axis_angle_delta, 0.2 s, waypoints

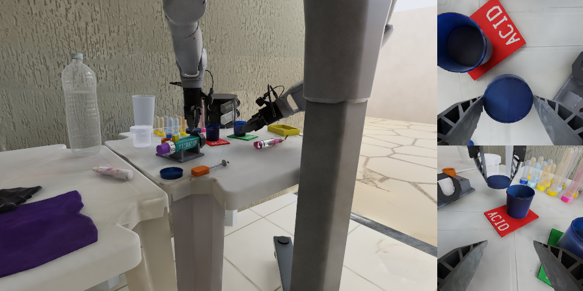R 366 -57 52, 67 53 -53, 65 -75 7, 57. L 487 91 54, 2 -1 -100, -65 76 -2, 58. Camera -316 613 254, 75 -61 -27, -63 -78 -1

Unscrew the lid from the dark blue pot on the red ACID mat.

right position: -6.1 -7.8 2.1; rotation: -0.53 0.34 0.77 28.7; gripper: 4.0
left position: -0.3 0.5 -4.2; rotation: 0.19 0.23 -0.96 1.6; gripper: 4.9
